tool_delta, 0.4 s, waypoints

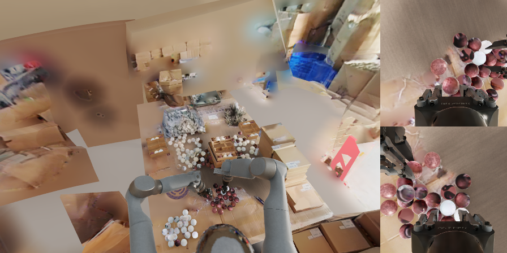R 213 1258 594, 0 100 0, 26 0 97, 42. L 105 1259 546, 40 92 3, 91 -39 -12, 36. Camera 1310, -2 71 71, 100 2 0

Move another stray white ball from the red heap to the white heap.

R500500510500500500499 L499495507500500500489
